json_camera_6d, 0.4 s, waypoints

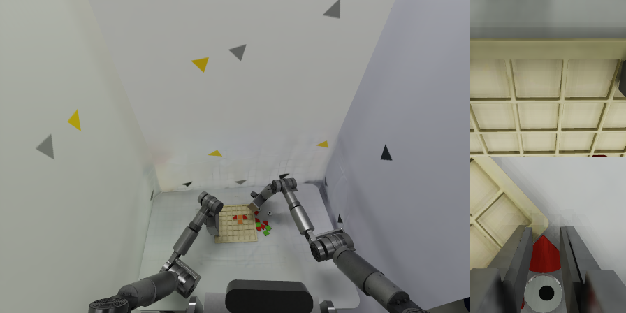R 110 260 1392, -26 42 87, 65 -59 48, 14. L -90 368 1319, 15 63 76, -6 -76 64, 80. Camera 1262, -1 -65 -76
{"right": {"position": [0.110, 0.260, 1.392], "rotation": [-0.712, -0.691, 0.125, 0.654, -0.588, 0.476], "gripper": 0.014}, "left": {"position": [-0.090, 0.368, 1.319], "rotation": [-0.986, 0.146, 0.074, -0.065, -0.763, 0.644], "gripper": 0.080}}

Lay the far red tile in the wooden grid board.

{"right": {"position": [0.113, 0.266, 1.403], "rotation": [-0.712, -0.691, 0.125, 0.654, -0.588, 0.476], "gripper": 0.002}, "left": {"position": [-0.090, 0.368, 1.319], "rotation": [-0.986, 0.146, 0.075, -0.064, -0.762, 0.644], "gripper": 0.080}}
